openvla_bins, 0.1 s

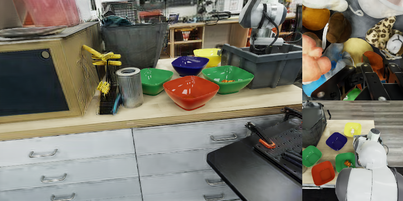R 555 -159 958, 0 93 37, -96 -10 26, 21. Camera 402, -7 -87 -49

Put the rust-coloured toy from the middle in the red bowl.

128 120 125 128 128 128 0
